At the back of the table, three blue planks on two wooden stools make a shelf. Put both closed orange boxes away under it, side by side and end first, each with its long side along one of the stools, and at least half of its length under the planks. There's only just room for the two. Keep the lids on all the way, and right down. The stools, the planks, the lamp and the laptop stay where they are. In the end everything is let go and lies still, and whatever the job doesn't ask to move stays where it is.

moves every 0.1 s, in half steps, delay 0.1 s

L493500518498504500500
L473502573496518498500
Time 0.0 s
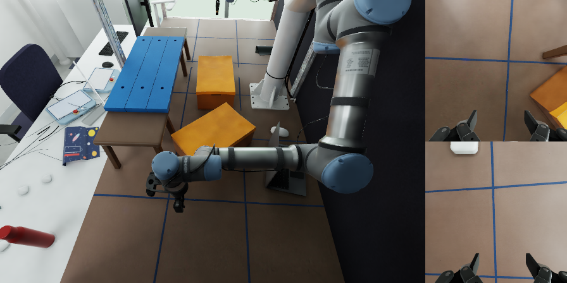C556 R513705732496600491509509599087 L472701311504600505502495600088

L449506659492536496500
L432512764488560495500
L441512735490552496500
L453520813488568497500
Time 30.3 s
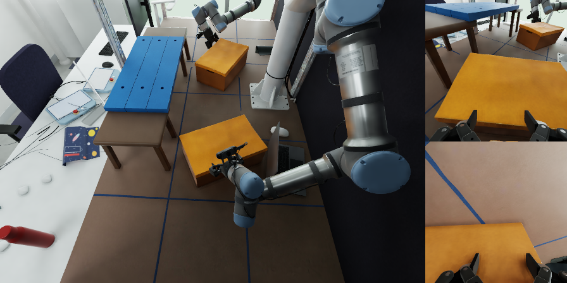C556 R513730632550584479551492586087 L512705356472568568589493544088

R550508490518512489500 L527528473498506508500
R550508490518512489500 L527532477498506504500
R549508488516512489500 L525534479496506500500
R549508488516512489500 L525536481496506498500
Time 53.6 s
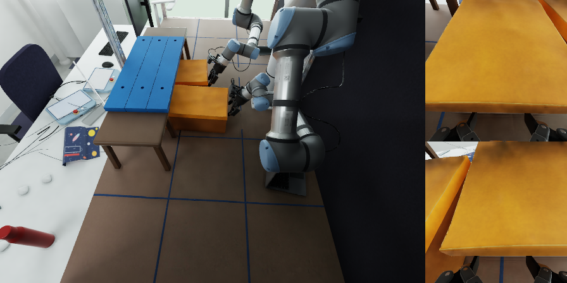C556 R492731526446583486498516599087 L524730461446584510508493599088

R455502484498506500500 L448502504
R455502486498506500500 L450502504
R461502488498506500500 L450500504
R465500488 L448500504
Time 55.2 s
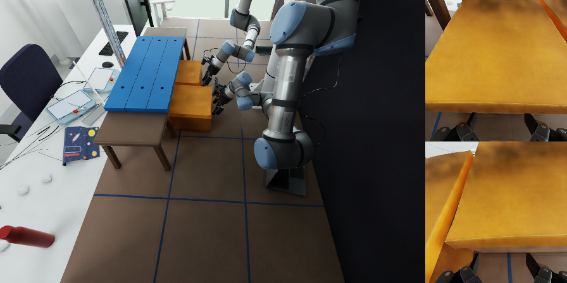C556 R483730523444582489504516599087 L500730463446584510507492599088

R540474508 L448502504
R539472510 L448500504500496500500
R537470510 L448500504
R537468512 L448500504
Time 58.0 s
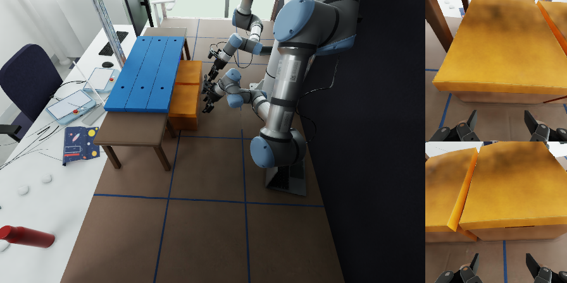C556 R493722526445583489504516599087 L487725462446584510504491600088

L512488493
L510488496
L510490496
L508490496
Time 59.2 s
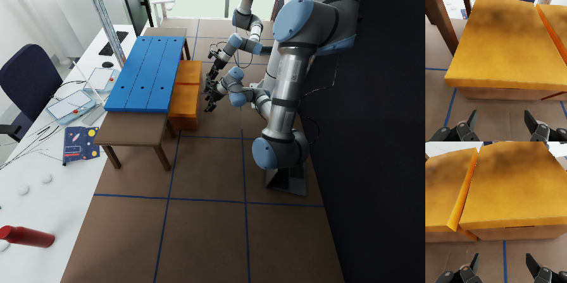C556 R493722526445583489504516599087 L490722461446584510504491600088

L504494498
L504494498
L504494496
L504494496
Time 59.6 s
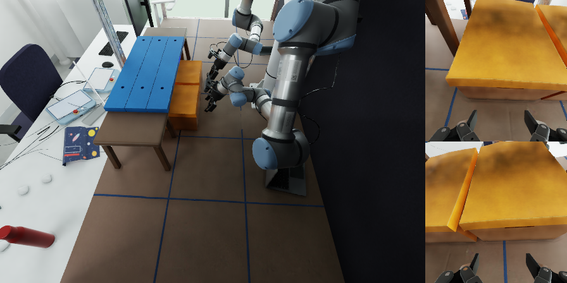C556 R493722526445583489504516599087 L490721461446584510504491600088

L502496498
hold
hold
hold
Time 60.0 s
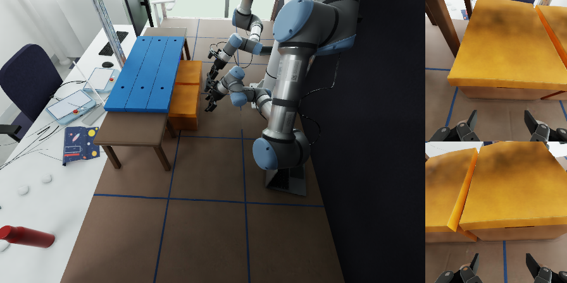C556 R493722526445583489504516599087 L490721461446584510504491600088

hold
hold
hold
hold
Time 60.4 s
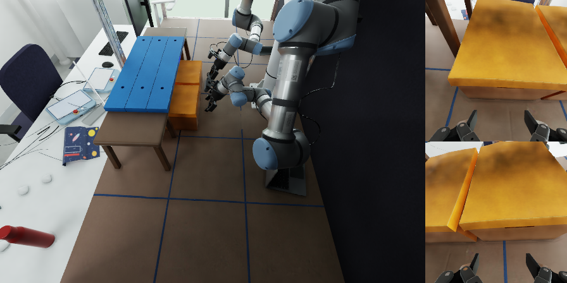C556 R493722526445583489504516599087 L490721460446584510504491600088

hold
hold
hold
hold
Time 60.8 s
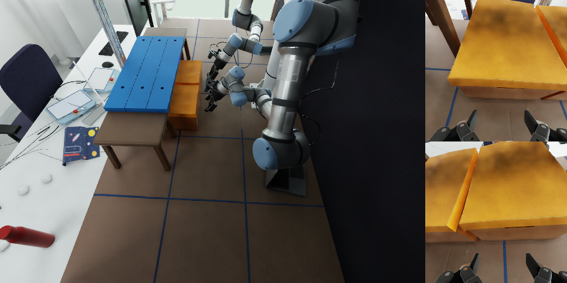C556 R493722526445583489504516599087 L490721460446584510504491600088

hold
hold
hold
hold
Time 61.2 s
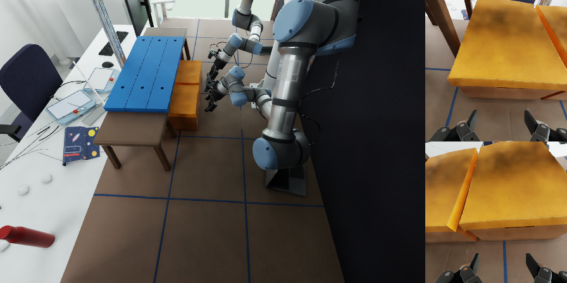C556 R493722526445583489504516599087 L490721460446584510504491600088

done
